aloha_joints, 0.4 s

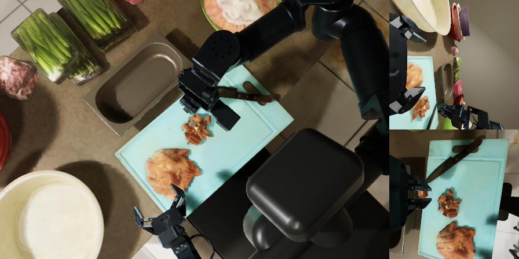R joints -78 -35 94 -109 21 -20 79, 366 -41 96, 5 2 -100, -11 99 2, 20. L joints 70 12 6 -151 9 4 -2, 260 222 139, 96 -16 -24, -17 -99 -1, 107. Camera 206 108 1012, 11 -11 -99, -68 -73 0
[1.230, 0.218, 0.109, -2.638, 0.151, 0.069, -0.032, 1.00, -1.354, -0.604, 1.647, -1.895, 0.364, -0.355, 1.379, 0.19]

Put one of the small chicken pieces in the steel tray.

[1.230, 0.218, 0.109, -2.638, 0.151, 0.069, -0.032, 1.00, -1.363, -0.589, 1.629, -1.814, 0.317, -0.329, 1.394, 0.14]
